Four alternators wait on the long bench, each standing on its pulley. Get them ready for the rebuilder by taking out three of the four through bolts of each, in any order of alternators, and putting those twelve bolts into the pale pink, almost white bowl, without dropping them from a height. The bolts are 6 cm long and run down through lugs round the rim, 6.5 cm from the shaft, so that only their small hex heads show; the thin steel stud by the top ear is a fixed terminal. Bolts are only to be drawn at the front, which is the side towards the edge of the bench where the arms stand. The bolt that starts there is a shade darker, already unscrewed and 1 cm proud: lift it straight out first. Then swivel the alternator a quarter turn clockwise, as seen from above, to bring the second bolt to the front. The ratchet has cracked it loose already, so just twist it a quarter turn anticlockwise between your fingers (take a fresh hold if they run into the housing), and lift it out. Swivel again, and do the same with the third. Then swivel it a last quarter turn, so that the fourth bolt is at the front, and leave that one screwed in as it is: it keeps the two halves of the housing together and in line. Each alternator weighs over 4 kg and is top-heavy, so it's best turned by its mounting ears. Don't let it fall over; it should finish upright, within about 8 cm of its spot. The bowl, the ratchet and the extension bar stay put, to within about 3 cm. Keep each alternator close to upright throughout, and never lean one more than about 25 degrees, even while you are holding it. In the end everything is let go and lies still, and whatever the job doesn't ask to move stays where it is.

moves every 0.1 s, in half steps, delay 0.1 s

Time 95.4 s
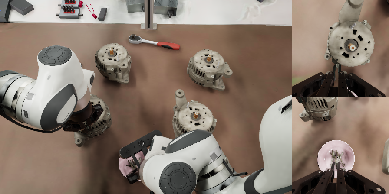C558 R496711316479591537587500549008e594576278 L453700343500600500585499552008e406567257

hold
hold
hold
hold
hold
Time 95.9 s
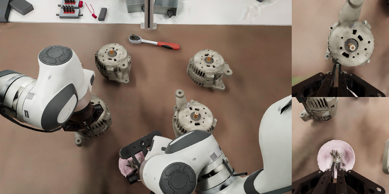C558 R496712315479591537587500549008e594576278 L453700343500600500585500552008e406567256

R500500500500500500540
R500500500500500500540
R500486500500500500540
R501472502500500500540
R516454526494504496540 L500484500
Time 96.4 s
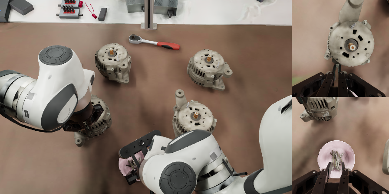C558 R495709316478590537587501549038e596575278 L453700343500600500585500552008e405567256

R536448549490506493540 L500468500
R552444579484506490540 L499442498
R559446589480508490530 L498428496
R562450595477510489521 L501430493500502500493
R558452596478510490511 L507442490501504502493
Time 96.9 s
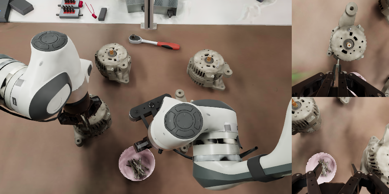C558 R508695337488596526591500541086e605571279 L454685343500600500585499552008e399564252

R560462596476508491500 L535476471510510507493
R557466599476508491500 L557500456518516511493
R557478599476510491500 L581534438526522512493
R554484596476510491500 L588550437527524511493
R543502577480506494500 L588566442527524510493
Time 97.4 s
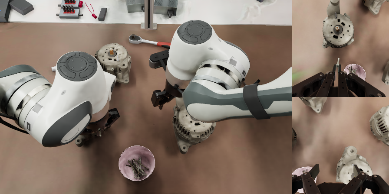C558 R525688365498600507595500531088e611575288 L471687330494598517593499537008e405569239

R533518562485504496500 L585568445527524510493
R513528527492502497500 L580574449523520507493
R504522509 L577578451522518505493
R498508496 L555574468517514503493
L540566477512510501493
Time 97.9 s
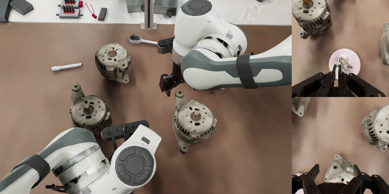C558 R529693373500600500596500529088e610581297 L490706316492591540598501518008e419582225

L521544493504506500493
L511528499
L503512501
L503504501
hold
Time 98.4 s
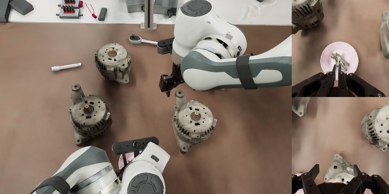C558 R530693373500600501596499529088e610581297 L493712315493591542599500516008e424589222

hold
hold
R496504497498500501460 L500502500500500500540
R496508495498500501460 L500502500500500500540
R496506497498500501460 L500490500500500500540
R498502501500500500460 L500480500500500500540
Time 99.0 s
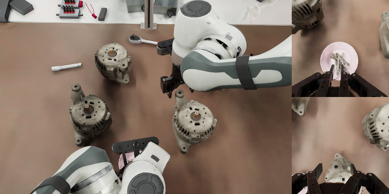C558 R529694372500600500596500529059e610581297 L493711315493590542599500516033e422587223

R499500503500500500460 L488464512497500499540
R500500500500500500460 L475458523493500499540
R501500502500502500460 L455456550488498499540
R501500502500502500466 L444460566487496500533
R511500506500514500466 L437466578486496498525
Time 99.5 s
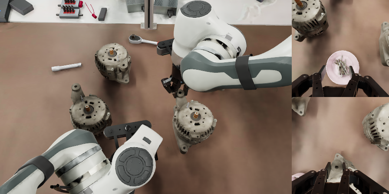C558 R529694373500600500596500527033e611581297 L484701327493593535598500518077e418579232

R520502510500528500466 L436470576485498496516
R537502514500544500490 L435476574483498497507
R545502512499554498490 L438478575484498499500
R549502506499558498490 L439480577486498498500
R549502501499558498490 L441480576485496496500
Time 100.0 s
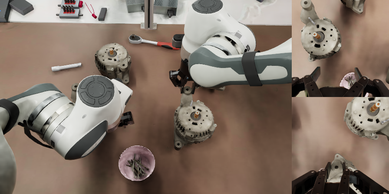C558 R538694376500600500599500487034e612578294 L468695346495597523598500521089e414572247

R548502495500558500490 L438484575483496497500
R549500491500558500490 L441486576483498497500
R546502485500560500490 L443490577485498496500
R544502480500560500490 L442492575484496494500
R541500474500558500490 L445496572485496496500
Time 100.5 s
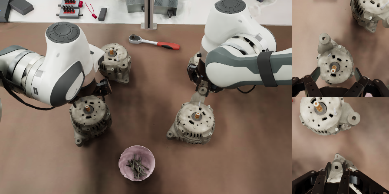C558 R551694374499600500577500436033e615573288 L451691367498600509597499525089e412572263

R539500471500558500490 L450498568486498498500
R531500468499554498490 L466506551490500498500
R527500468499550498490 L473510541492498497500
R515500475500532500490 L486512522
R507502486500516500490 L493512512
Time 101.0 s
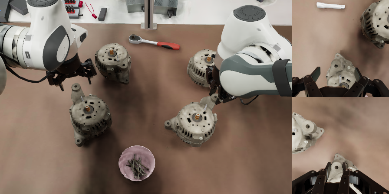C558 R559693367500600500541500409033e617569281 L441693381500600501596500528089e414576274

R501502493500508500490 L502506504
L501502502
hold
hold
hold
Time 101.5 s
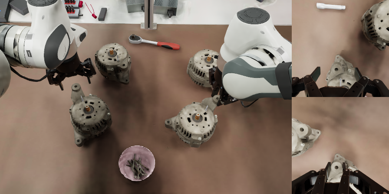C558 R560694366500600500539500408033e617568280 L441693381500600501596500527089e415577275

hold
hold
hold
R499500498500500500515 L498504496497500499460
R500498500498500501515 L497508495497500499460
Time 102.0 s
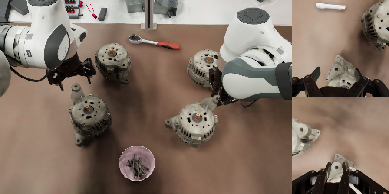C558 R560694366500600500538500408036e617568279 L441694380500600500596500527081e415577275

R500494500498500501515 L496506495498500501460
R503488501500498500509 L499502498500500500460
R503478501 L500500500500500500460
R500474496500496500500 L500500500500500500460
R492474482500486500500 L501500502500502500460
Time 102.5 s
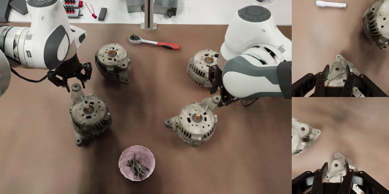C558 R559690365499600499541500409048e617566277 L440694380500600499596500527036e415577276

R485476472500478500500 L501500502500502500462
R475480456499472498500 L514500507500520500467
R472484449499468498500 L528500513500536500467
R468490445500466500500 L544500515501552502467
R468494445501464502500 L552500513500562500490
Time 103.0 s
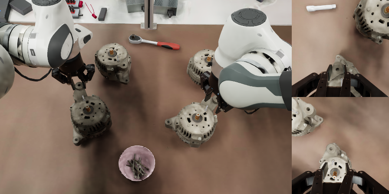C558 R550686352500600499565500424048e617564270 L447694383500600500600500495033e416579278

R468498445502464499500 L555502505500564500490
R468502446502464499500 L551502501498564501490
R472506454500466500500 L552500493499566503490
R477508460500472500500 L550500488499564503490
R479510470500476500500 L548500480500564500490
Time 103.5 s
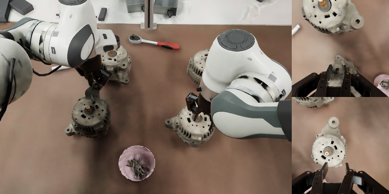C558 R542688338500600499585500447048e616563265 L462694381500600500578500438033e418581279

R480510472503480501500 L544502475500566500490
R490512483502486499500 L538500469500562500490
R496514491502490499500 L533500467500558500490
R498510501500494500500 L519500475500540500490
R500510504 L508500485500522500490
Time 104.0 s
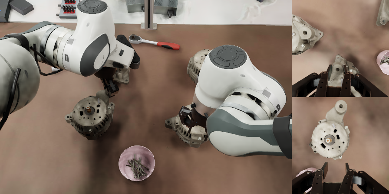C558 R539691333500600499589500455048e615563265 L470694375501600500541500409033e418580278

R500504504 L501500493500508500490
R501500506 L498500496
R503498505
R503498505
R503498505
R503498505
R503498505
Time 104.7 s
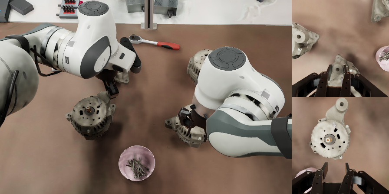C558 R539691333499600499589500455048e615563265 L471694374501600500538500408033e418580278

R500498504
hold
hold
hold
R504504500500498500464 L500500500498500501516
R506506499500496500464 L500498500500500500516
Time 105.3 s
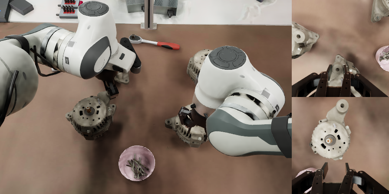C558 R540691334500600499590500456040e615563265 L470694374500600499538499408036e417579277

R510516498500494500467 L499480498500500500516
R513522494502492499478 L499462498500498500509
R511530495502494499488 L477454460500474500500
R506532499 L455462428500452500500
R501526502 L438486394502438499500
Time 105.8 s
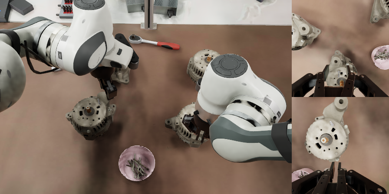C558 R542697332500600500592500460012e615563267 L465687365500600498555499416049e410573273

R499522503 L431504389504430500500
R501512502 L436518404503442501500
R501508502 L450518422502452499500
R501504502 L471514461502468499500
L486512480504484498500
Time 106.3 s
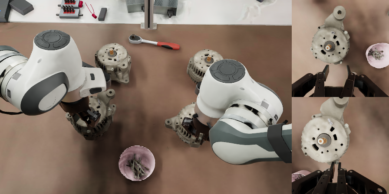C558 R542700333500600500592500460012e614564269 L451691341500600498588499452049e389561266

L498506501504492500500
L504498503
L506492508
L504494509
L503494507
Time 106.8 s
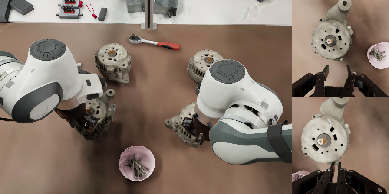C558 R542700333500600500592500460012e614564269 L450693341499600500589500455049e385561267

L503494507
L503494507
L505494506
L505494506
L503496505
L502498504
L502498504
L502498504
L503498505
L503496505
L502498504
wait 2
L502498504
L502498504
hold
R500500500500498500487 L503502501500500500464
R500500500500498500487 L504506500500498500464
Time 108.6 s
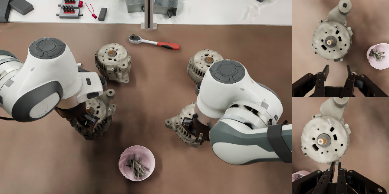C558 R542700333500600500592500460009e614564269 L450692341500600500590500456041e387561266

R498500501498500501489 L508516498500496500468
R497500499498500501492 L514522496502494499477
R499500498498490501492 L510528498502496499486
R500500500500480500492 L506530499
R502500499500452500492 L502526504
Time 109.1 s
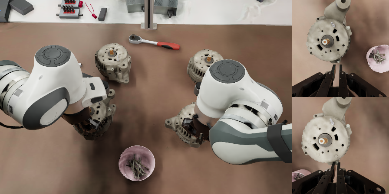C558 R542700333500600500594500467008e614564269 L452698340500600500591500459013e393562263

R504500500500424500492 L504520503
R507500501498418501492 L505512502
R507500501499418503491 L502508504
R505500502499446503492 L502504504
R503500501498472501491
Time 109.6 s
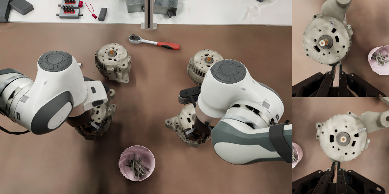C558 R543700333500600500594500535008e615564270 L452701340500600500591500458013e398564262

R501500502500488500491
hold
hold
hold
hold
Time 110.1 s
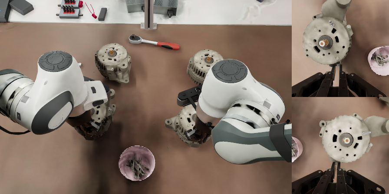C558 R543700333500600500593500538008e615564270 L452701340500600500591500458013e398564262

hold
R500500500500500500514 L500500500500500500487
L500500500500500500487
R500500500500504500500 L500500500500500500491
R499500498500508500496 L500500500500500500493
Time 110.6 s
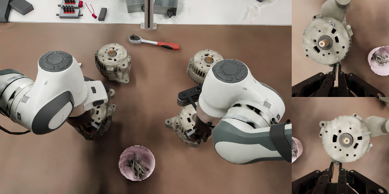C558 R543700333500600500593500536021e615564270 L452701340500600500591500458008e399564262

R499500498500524500491 L500500500500490500493
R499500498500538500493 L502500499500480500493
R496498497499548498500 L504500498500450500493
R494498496497554499500 L506500499500424500493
R494498496498550501500 L506500499499418503493
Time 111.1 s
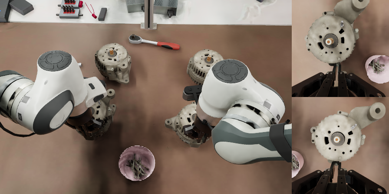C558 R543700333500600500600500500012e615564270 L453701340501600500600499494008e401565261

R496500497500544500500 L504500500499418503493
R498500496500528500500 L502500499499446503493
R498500496499512498500 L499500498501472502493
L497500499500486500493
hold
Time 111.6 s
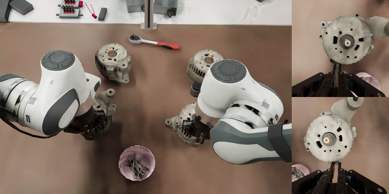C558 R542701333500600500597500477012e614564270 L454701341500600500593500537008e406567256

hold
hold
hold
hold
hold
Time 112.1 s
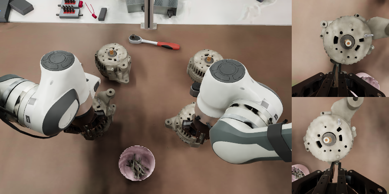C558 R542700333500600500597500477012e614565270 L454701340500600500593500537008e406567256

hold
hold
R500498500500500500487 L497500499500500500514
R500498500501500502487 L497500499500500500506
R500498500501500502489 L500500500500504500505
R500498500501498502491 L506498499
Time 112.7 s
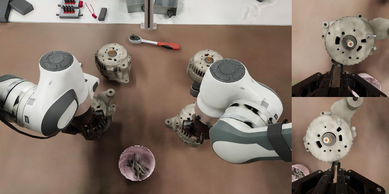C558 R542700333500600500597500477008e614564270 L453701340500600500593500536013e406567256

R500498500500492500491 L504498500500516500500
R501498502500486500491 L503500501500528500500
R503498501500466500491 L503500501499536498500
R503498501500448500491 L503500501499544498500
R504496503501440502491 L503500501499546498500
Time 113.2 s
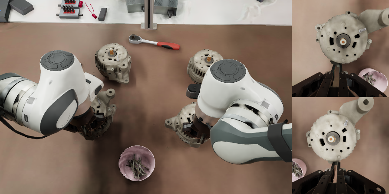C558 R543700333500600500600500502008e614564269 L453701340500600500600500509013e404566257

R504496503501436502491 L501500502500546500500
R504492503501440502491 L502500504502538499500
R502490504501442502491 L504500503501530497500
R502490504500462500491 L503500501501518497500
R500492504500480500491 L503500501499508498500
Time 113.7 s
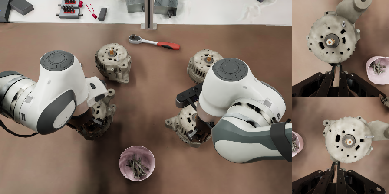C558 R544699334500600500586500551008e615564269 L452701341500600500598500478013e402565260

R503496501500490500491 L505500502
L505500502
L505498502
L505498502
L504498500
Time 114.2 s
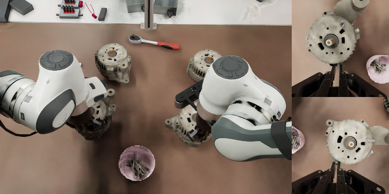C558 R544699334500600500584500555008e615564269 L452701341500600499597500477013e402565260

L505498502
L505498502
L505498502
L505500502
L505500502
L504500500
L504500500
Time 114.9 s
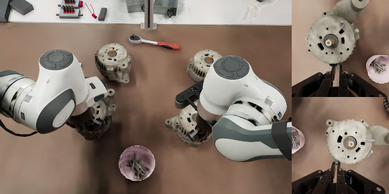C558 R544698334500600500583500555008e615564269 L453701341500600499597500477013e402565260

L504500500
hold
hold
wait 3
R500484500 L500500500500500500487
R500470500 L500500500502502499487
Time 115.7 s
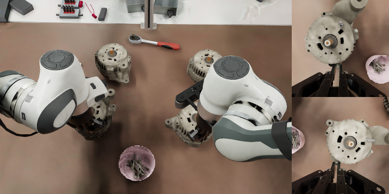C558 R544698334500600500583500555008e616563267 L453701341500600499597500477010e402565260

R501444497 L502500499502502499490
R499430498 L503498501502502499493
R496430497 L503498501502498499493
R491442495500498500491 L503498501500494500493
R459476484508488507491 L503498501500482500493
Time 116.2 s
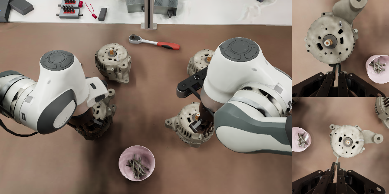C558 R542681333499600502582500557008e617561259 L453701341500600499598500480008e403566259

R430500473515480513491 L503498501500472500493
R403532462521476517491 L504498500503464501493
R397548464522472519491 L504498500503458501493
R394564466520472519491 L504498500500454500493
R399570468518474520491 L504496503500454500493
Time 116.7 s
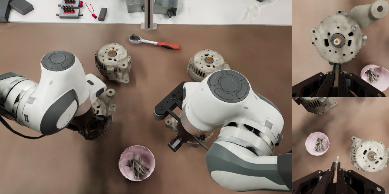C558 R519689324482597515567501574008e613563262 L454701341500600500599500514008e405567257

R405574471518476520491 L504494503500456500493
R411578475516478519491 L505492502503456501493
R435574484510484513491 L504492503502462499493
R453564493507488510491 L504492503500468500493
R476540500505494506491 L503492501500480500493
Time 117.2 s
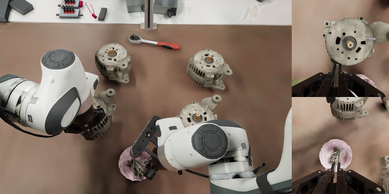C558 R499707317465591521552501586008e601572277 L454700341500600500587500549008e408568253

R489530501 L503492501500490500493
R497512504 L501496497
R496504500
hold
hold
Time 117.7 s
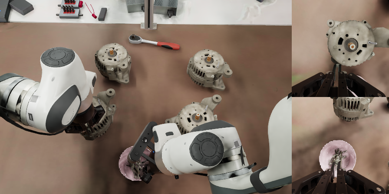C558 R498711317463591521551501586008e595575278 L455699341500600500585500553008e409569253

hold
hold
hold
hold
hold
R501500502500500500540 L500488500
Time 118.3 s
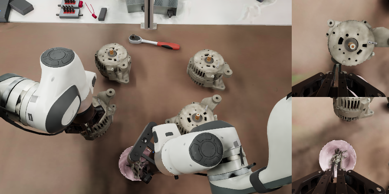C558 R498711317463591521551500586009e596575278 L455699341500600500585500553008e407568252

R501500502500500500540 L500474500
R501486502500500500540 L500450500
R503472501500500500540 L500436500
R527450520497494495540 L500436500
R552442535495486489540 L497446499
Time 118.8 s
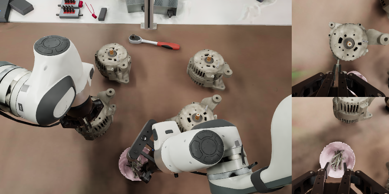C558 R500704320465591520549500587053e602573278 L455686341501600500585499553008e403566249

R575444556491482486540 L512466488506506504493
R554466535494486492530 L511486490507506506493
R559468537493484490521 L521496484508506507493
R578464550493478485511 L542510472515514508493
R603454578492476482500 L575520452523522511493
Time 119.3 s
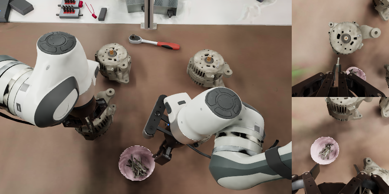C558 R517695333472595512536499593088e616568279 L461683337498600505589500546008e404568241

R596462574492474482500 L585540441528524513493
R588468565492474482500 L578548446528524513493
R593472571495476480500 L576552456526522508493
R596478572495476480500 L578558455526520508493
R593490571496476482500 L567570460523518507493
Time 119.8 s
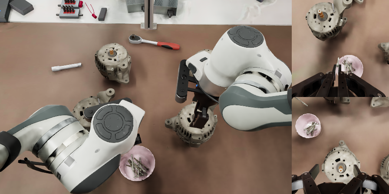C558 R543687353488599503514499599088e626567280 L483695321492595531597500525008e414578226

R588498571496476482500 L559572466520516504493
R571516557498480486500 L538564482512510503493
R552526544499484489500 L524556491507506501493
R525528519500490496500 L512540501
R511524508 L504528505
